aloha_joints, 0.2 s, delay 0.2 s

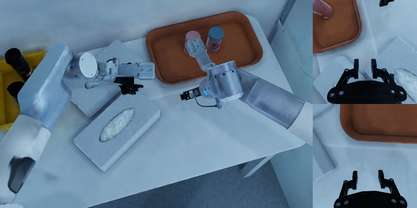R joints 66 45 -70 -92 130 47 -60, 514 -176 89, 35 14 -92, 13 -99 -10, 42. L joints -86 18 92 -55 -29 8 -57, 572 -21 137, 14 -58 -80, -93 20 -30, 23. Camera 97 38 1049, 39 -9 -92, -24 -97 0
[-1.500, 0.309, 1.598, -0.957, -0.504, 0.131, -0.998, 0.33, 1.144, 0.784, -1.220, -1.612, 2.273, 0.824, -1.044, 0.60]

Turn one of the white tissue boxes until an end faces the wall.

[-1.533, 0.357, 1.637, -0.948, -0.432, -0.073, -1.084, 0.22, 1.104, 0.766, -1.224, -1.744, 2.271, 0.725, -1.065, 0.37]
